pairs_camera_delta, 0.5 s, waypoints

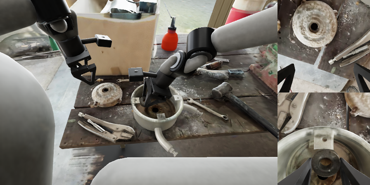R 27 27 492, -46 65 61, -11 -72 69, 41. L -174 -62 467, 12 65 75, 47 63 -62, 89. Base. Camera 452, 0 -70 -72

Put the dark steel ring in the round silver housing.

R: position x=-13 y=+19 z=+17 rotation rx=-0.3 ry=-0.4 rz=+0.4 grip=-41 | L: position x=+0 y=+0 z=+0 | base forward=+0 left=+0 turn_left=+0.0
